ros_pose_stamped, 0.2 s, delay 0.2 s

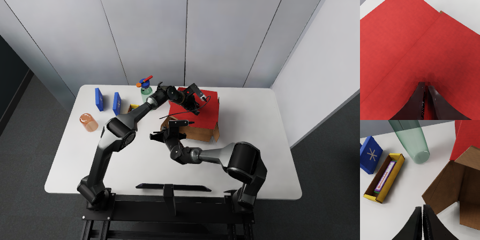R 288 40 151, 77 36 -53, 20 -92 -33, 0. L 419 -116 156, 23 -61 -76, -85 -51 15, 0. Camera -158 -40 978, 51 1 -86, 2 -100 0
right_pose: {position: {x: 0.2878, y: 0.0403, z: 0.1511}, orientation: {x: -0.873, y: -0.015, z: -0.444, w: 0.198}}
right_gripper: {position: 0.0000}
left_pose: {position: {x: 0.4185, y: -0.1156, z: 0.1563}, orientation: {x: 0.828, y: -0.439, z: 0.263, w: 0.230}}
left_gripper: {position: 0.0000}

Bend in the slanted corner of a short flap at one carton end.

right_pose: {position: {x: 0.3237, y: 0.0618, z: 0.1456}, orientation: {x: -0.868, y: 0.002, z: -0.454, w: 0.199}}
left_pose: {position: {x: 0.4159, y: -0.1125, z: 0.1416}, orientation: {x: 0.833, y: -0.439, z: 0.248, w: 0.227}}
